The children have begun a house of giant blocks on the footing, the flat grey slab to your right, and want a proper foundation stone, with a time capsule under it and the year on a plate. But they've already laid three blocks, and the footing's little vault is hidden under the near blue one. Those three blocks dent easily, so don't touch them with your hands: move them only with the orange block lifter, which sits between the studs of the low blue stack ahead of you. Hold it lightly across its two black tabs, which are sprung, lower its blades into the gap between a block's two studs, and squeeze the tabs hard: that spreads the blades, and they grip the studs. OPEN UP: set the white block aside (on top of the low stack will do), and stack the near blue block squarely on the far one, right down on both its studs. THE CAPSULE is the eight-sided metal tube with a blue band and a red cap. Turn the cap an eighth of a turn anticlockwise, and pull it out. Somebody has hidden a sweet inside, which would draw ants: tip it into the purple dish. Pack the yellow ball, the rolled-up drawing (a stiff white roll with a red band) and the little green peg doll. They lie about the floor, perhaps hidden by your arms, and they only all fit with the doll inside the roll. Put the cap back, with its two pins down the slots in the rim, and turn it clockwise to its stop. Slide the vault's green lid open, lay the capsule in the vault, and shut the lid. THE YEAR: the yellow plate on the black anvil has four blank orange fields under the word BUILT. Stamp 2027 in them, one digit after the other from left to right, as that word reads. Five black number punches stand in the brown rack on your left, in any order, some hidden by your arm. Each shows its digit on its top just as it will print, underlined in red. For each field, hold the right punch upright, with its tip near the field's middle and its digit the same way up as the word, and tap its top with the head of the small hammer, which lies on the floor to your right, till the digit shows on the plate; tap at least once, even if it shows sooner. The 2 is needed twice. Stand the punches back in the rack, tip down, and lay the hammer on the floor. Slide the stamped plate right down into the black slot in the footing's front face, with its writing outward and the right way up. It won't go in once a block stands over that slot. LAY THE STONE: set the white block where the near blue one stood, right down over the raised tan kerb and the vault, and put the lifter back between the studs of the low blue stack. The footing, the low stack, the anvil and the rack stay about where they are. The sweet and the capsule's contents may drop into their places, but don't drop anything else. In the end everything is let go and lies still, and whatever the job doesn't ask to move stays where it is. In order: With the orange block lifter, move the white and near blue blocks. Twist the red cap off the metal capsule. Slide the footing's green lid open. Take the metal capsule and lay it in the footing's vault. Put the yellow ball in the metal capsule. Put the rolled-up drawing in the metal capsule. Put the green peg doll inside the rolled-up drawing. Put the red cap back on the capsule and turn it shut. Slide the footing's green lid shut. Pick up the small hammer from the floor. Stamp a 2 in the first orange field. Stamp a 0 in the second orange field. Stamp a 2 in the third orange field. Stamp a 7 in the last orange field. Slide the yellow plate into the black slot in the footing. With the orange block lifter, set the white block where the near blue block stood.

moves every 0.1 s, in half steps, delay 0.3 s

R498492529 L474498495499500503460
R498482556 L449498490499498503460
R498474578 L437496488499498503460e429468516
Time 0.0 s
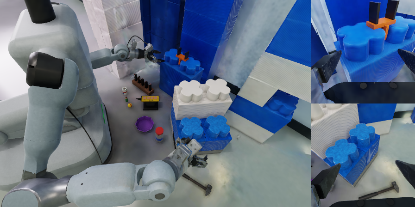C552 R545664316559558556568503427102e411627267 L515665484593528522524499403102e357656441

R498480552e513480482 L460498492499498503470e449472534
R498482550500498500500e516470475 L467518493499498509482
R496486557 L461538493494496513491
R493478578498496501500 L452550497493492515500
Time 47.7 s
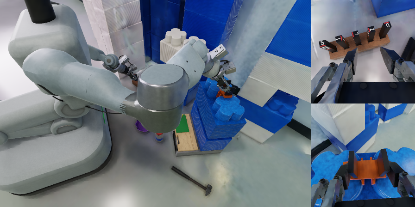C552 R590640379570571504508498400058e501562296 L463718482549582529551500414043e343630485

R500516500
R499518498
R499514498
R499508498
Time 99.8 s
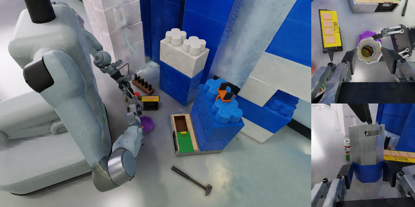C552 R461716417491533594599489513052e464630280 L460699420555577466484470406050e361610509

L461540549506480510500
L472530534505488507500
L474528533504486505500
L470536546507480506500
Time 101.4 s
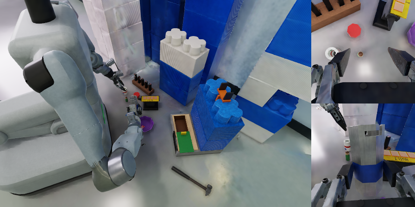C552 R461716417491533594599489513052e464630280 L439716456548588504532487406072e354600511

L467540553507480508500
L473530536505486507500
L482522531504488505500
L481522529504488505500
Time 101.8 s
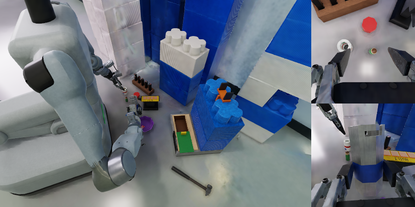C552 R461716417491533594599489513052e464630280 L433723464543589513544492410072e352602509

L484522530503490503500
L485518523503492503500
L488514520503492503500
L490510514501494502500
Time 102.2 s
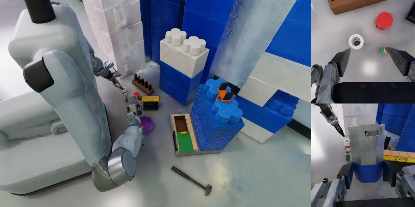C552 R461716417491533594599489513052e464630280 L429727470539590519551496414072e352603508

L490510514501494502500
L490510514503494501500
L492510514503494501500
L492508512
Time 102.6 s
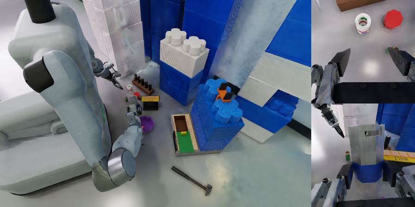C552 R461716417491533594599489513052e464630280 L427730473536590522555498416072e352605508

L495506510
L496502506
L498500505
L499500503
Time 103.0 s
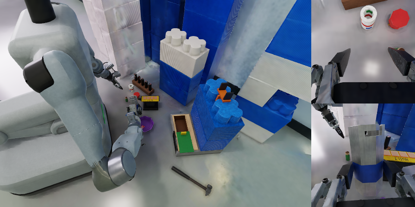C552 R461716417491533594599489513052e464630280 L426732475535590524557500418072e351605507

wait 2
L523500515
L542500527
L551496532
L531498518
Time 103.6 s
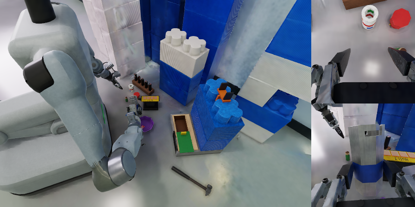C552 R461716417491533594599489513052e464630280 L426732476535591524557500418072e352605507

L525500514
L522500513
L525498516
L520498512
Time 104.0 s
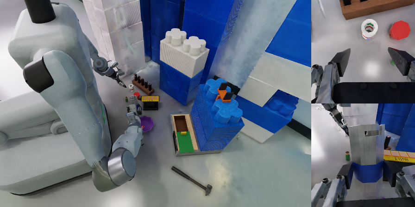C552 R461716417491533594599489513052e464630280 L433732480535591524557500418072e353606508

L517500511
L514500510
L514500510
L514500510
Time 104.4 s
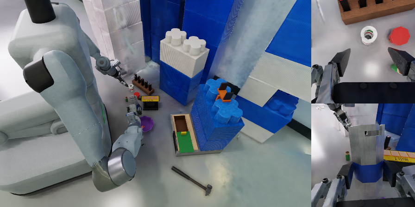C552 R461716417491533594599489513052e464630280 L437731482535591524557500418072e354607508

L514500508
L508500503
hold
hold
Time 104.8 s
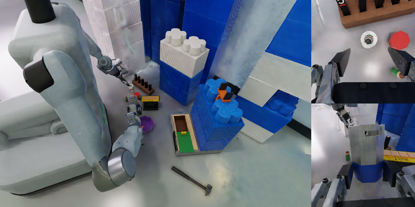C552 R461716417491533594599489513052e464630280 L439731484535590524557500418072e355608508

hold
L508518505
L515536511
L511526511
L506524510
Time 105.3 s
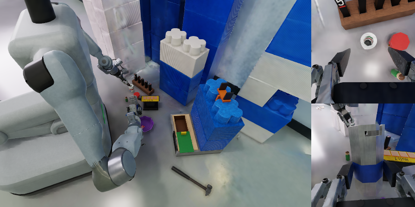C552 R461716417491533594599489513052e464630280 L440732484535591524557500418072e355609507

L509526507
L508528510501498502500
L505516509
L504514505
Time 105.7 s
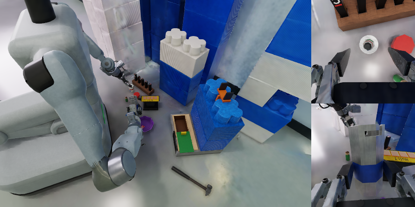C552 R461716417491533594599489513052e464630280 L443738486535591524558499418072e356613506

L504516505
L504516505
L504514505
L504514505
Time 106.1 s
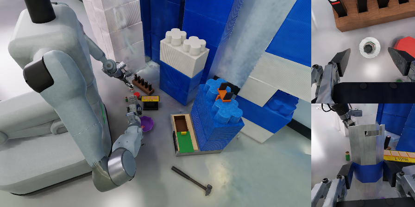C552 R461716417491533594599489513052e464630280 L444741487534591525558500419072e357616504

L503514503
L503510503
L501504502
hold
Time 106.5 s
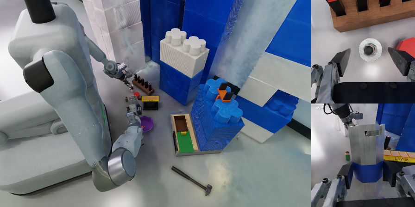C552 R461716417491533594599489513052e464630280 L445744488534591525559500419072e358618503

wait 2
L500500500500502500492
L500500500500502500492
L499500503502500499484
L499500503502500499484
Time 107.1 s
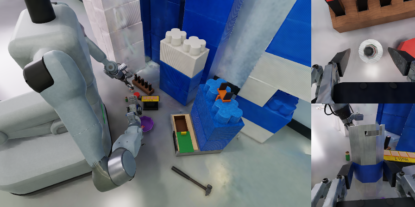C552 R461716417491533594599489513052e464630280 L446745488534591524558500419071e358619503

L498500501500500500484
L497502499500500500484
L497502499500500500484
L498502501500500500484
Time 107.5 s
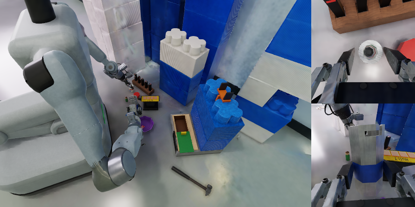C552 R461716417491533594599489513052e464630280 L446745488535590525558500418053e358619503

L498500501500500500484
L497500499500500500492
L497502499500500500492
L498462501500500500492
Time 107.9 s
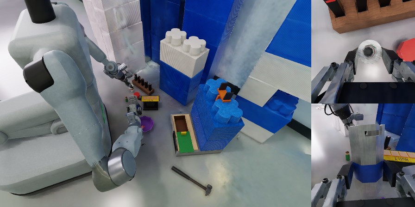C552 R461716417491533594599489513052e464630280 L446745488535590525558500418041e358619503

L498422501
L493406494502502493490
L485414482502504489490
L457434471506506483490
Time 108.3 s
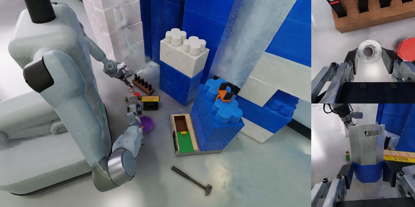C552 R461716417491533594599489513052e464630280 L445740488534591525558501419041e357616504

L446442469509508473490
L425462460507510474490
L424470463508510476490
L439482470504506483490
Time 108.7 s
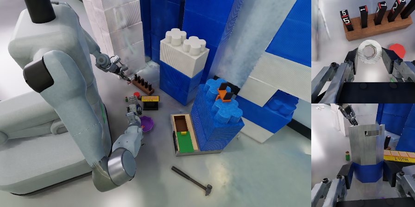C552 R461716417491533594599489513052e464630280 L442723487546584528556497417041e354602509

L441482473506506483490
L442470477510508475490e469496486
L438484477505504485490e468498484
L437478475506506483490
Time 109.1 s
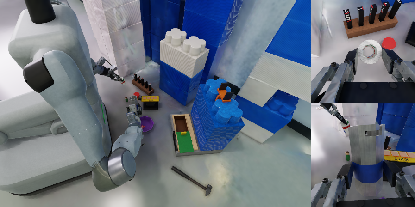C552 R461716417491533594599489513052e464630280 L431716481563572529549492413041e350595510

L442460466508512471490
L428466452504514477490
L427454459505514474490e296448313
L436446456503518480490e327434305
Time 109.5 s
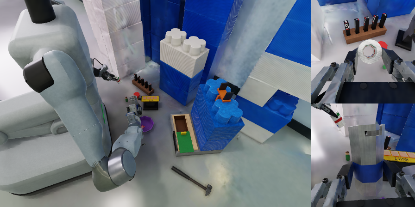C552 R461716417491533594599489513052e464630280 L422709474577558528541489409041e341594504

L441444452502522484490e373432313
L472454455500522494490
L502466454496520501490
L519470454494518502490e494474490
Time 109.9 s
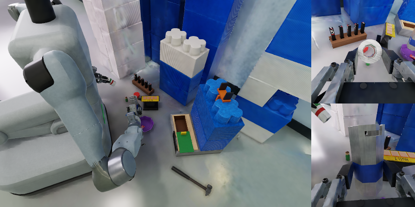C552 R461716417491533594599489513052e464630280 L412699459589543514524481405041e313588477

L528474451494518507490e492474484
L538476453494520513490
L536476465497516508490
L543480466497514510490e506490515
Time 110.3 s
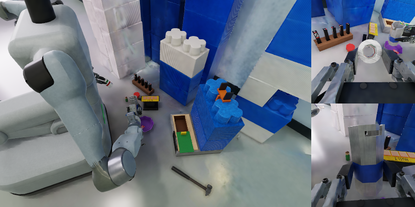C552 R461716417491533594599489513052e464630280 L411694449590545500510479403041e307580468

L548492458497518520490e513496527
L548482469496514512490
L551480472496514512490
L554494467498518522490
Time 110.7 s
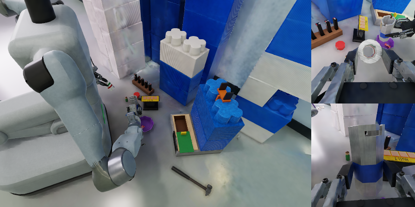C552 R461716417491533594599489513052e464630280 L418692441583554487501477403041e309577472

L556482472499514513490
L560482471498514511490
L559494465498518522490
L558484472499516513490
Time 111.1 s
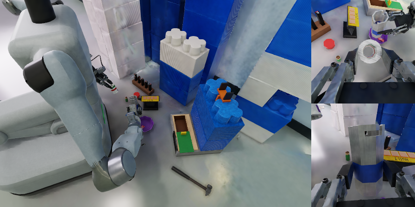C552 R461716417491533594599489513052e464630280 L427691435573565477493474404041e314580481

L557480476498512507490
L547492478498508511490e530570512
L552488480498508507490e535570514
L538488488
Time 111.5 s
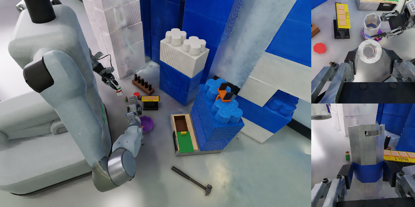C552 R461716417491533594599489513052e464630280 L436691429560574469487471405041e321590488

L529492493
L523496493e529520519
L526494494e534514528
L521498498
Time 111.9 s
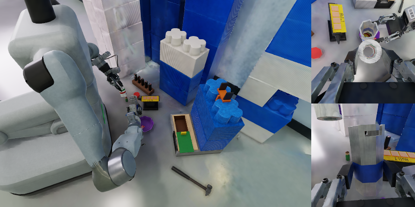C552 R461716417491533594599489513052e464630280 L444690426555576466484470406041e326600491

L516498498
L515498499e524508519
L516498498e531504525
L516498498
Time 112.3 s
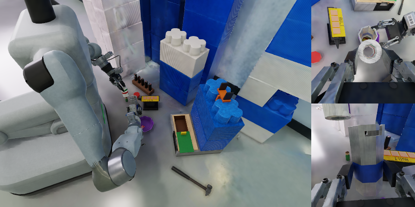C552 R461716417491533594599489513052e464630280 L448689425555576466484470406041e331604494

L510498498
Le514496514
Le514492514
hold
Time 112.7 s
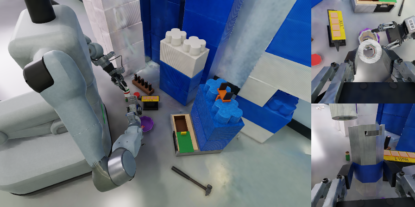C552 R461716417491533594599489513052e464630280 L451689425555576466484470406041e335605497

hold
hold
hold
L518500497501502502490
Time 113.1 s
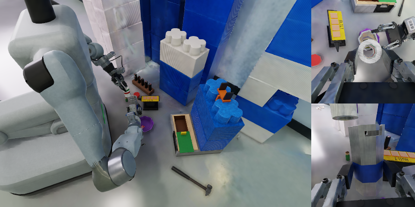C552 R461716417491533594599489513052e464630280 L451689425555576466484470406041e337606498

L536498495
L548496492e537550501
L542500492502500499490e544540509
L525514493
L515524488
L505530490e525510510
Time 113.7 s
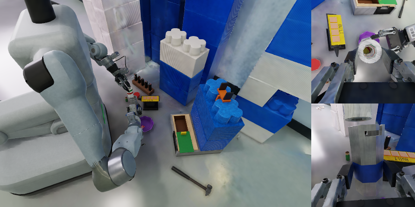C552 R461716417491533594599489513052e464630280 L457689424554577466484470406041e341613497

L502526489e529500519
R494490507 L499524492
L500514496
R503504497 L503510497
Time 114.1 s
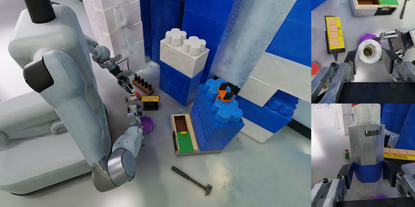C552 R462717416491533594599489513052e464630280 L460693422555577467484471406041e345617498

R504506494 L503510497e520496514
R504506494 L502512495e524496517
R503506497 L501516497
R503504497 L502512495
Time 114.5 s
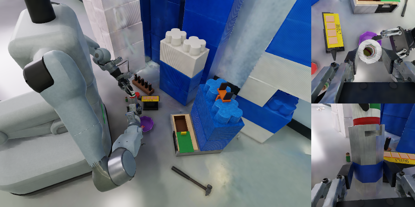C552 R461716418491532594599489513052e464630280 L460696421554577467484471406041e348618498

R503504497 L503506497
R503504497 Le509496507
R503504497 Le507494508
R503504497
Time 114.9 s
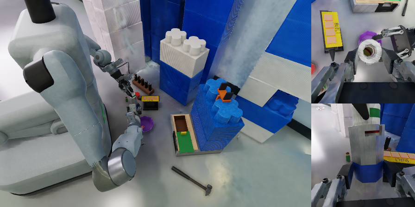C552 R461716417491532594599489513052e464630280 L461698420554577467484471406041e350618500

R503504497
hold
hold
hold
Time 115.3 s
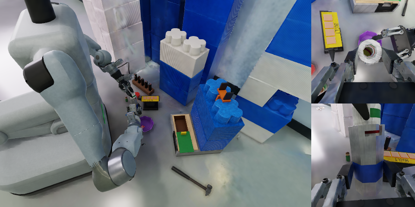C552 R461716417491532594599489513052e464630280 L461698420554577467484471406041e351617501

hold
L500500500500500500514
L500500500500500500513
L500500500500500500510
hold
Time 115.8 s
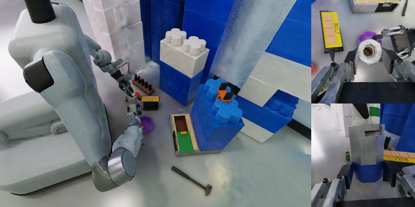C552 R461716417491532594599489513052e464630280 L461698420554577467484471406041e351617501

hold
hold
hold
hold
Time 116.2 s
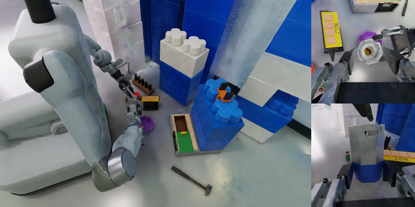C552 R461716417491533594599489513052e464630280 L461698420554577467484471406052e351617501

hold
L487476518501498502500
L478452536503498503500
L473482540507500502500
L469526536510500503500
L459554537511498506500
L475536524506498504500
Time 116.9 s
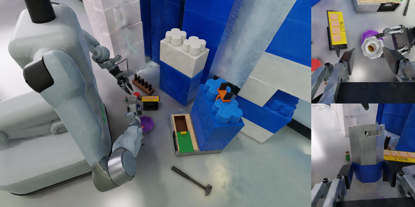C552 R461716417491533594599489513052e464630280 L458694425554578469485472405052e351610504

L475536524507500506500e505486509
L470544533510500505500e503486507
L463556542513498506500
L471538526507498506500
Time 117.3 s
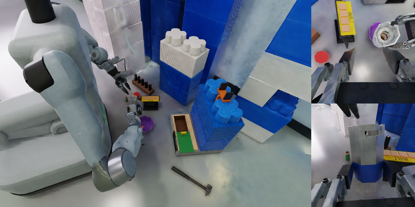C552 R461716417491533594599489513052e464630280 L452701431552581474487477404052e349605506

L473538525506498504500
L470544533510498505500
L457558540512498508500
L475536524506500504500
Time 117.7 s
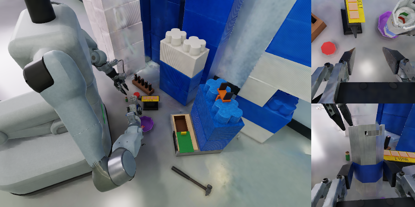C552 R461716417491533594599489513052e464630280 L447709438550584480488483402052e350604507

L475536524506500504500
L470546533508498505500
L463554538511498506500
L473536525508498503500
